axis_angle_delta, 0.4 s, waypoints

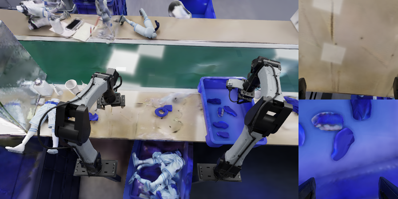R 368 -435 152, -2 1 -100, 96 -29 -2, 70. L 303 251 106, -3 -1 -100, 12 -99 0, 97. Camera -107 48 922, 50 1 -87, 3 -100 1

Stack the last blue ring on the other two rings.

right position: 0.0 0.0 0.0; gripper: 7.0
left position: 2.3 -14.1 0.7; rotation: 0.01 -0.02 -1.00 31.5; gripper: 9.8
